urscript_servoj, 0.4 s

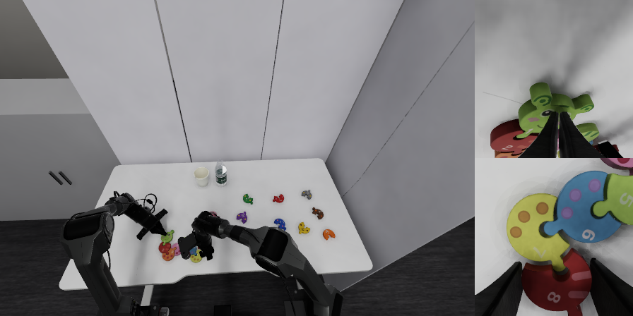R joints 59 131 -98 5 58 -58, 231 99 23, -3 12 -99, 92 38 1, 51. L joints 13 117 -65 -31 65 -9, 303 268 27, -19 -51 -84, 67 -69 27, 0. Camera -81 -15 880, 69 -4 -72, -5 -100 1
servoj([1.0266, 2.2798, -1.7167, 0.0850, 1.0149, -1.0101]) # right
rq_move(125) # right
servoj([0.2263, 2.0469, -1.1317, -0.5411, 1.1334, -0.1585]) # left
rq_move(255) # left

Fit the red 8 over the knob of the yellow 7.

servoj([1.0281, 2.2884, -1.7115, 0.0822, 1.0023, -1.0105]) # right
rq_move(152) # right
servoj([0.2230, 2.0504, -1.1243, -0.5307, 1.1192, -0.1598]) # left
